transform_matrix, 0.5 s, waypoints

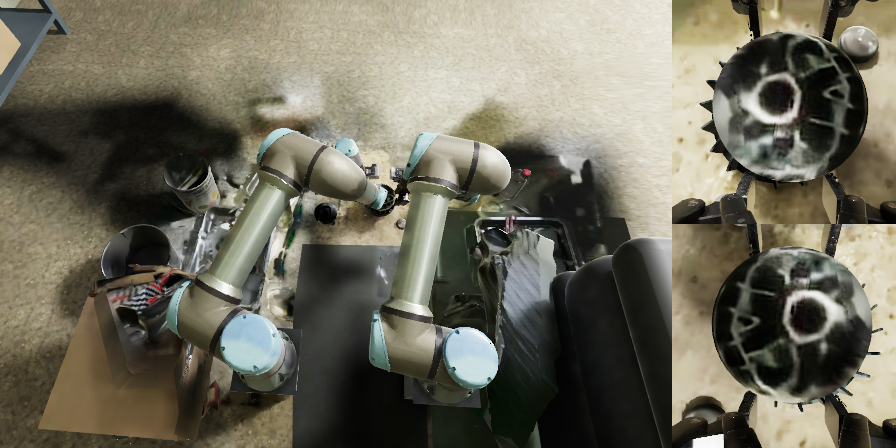R 694 -159 72, 0 24 -97, 100 -1 0, 52. L 695 -27 73, 0 -28 -96, -100 0 0, 52. Camera -141 38 1413, 46 3 -89, 6 -100 0
right matrix: 0.006 1.000 -0.001 0.694 0.970 -0.006 0.243 -0.159 0.243 -0.002 -0.970 0.072; gripper: 0.052
left matrix: -0.002 -1.000 -0.003 0.695 -0.960 0.003 -0.281 -0.027 0.281 0.002 -0.960 0.073; gripper: 0.052

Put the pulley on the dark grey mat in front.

right matrix: 0.006 1.000 0.001 0.694 0.970 -0.006 0.243 -0.155 0.243 -0.001 -0.970 0.072; gripper: 0.053
left matrix: -0.021 -1.000 -0.007 0.695 -0.960 0.022 -0.279 -0.031 0.279 0.001 -0.960 0.075; gripper: 0.053
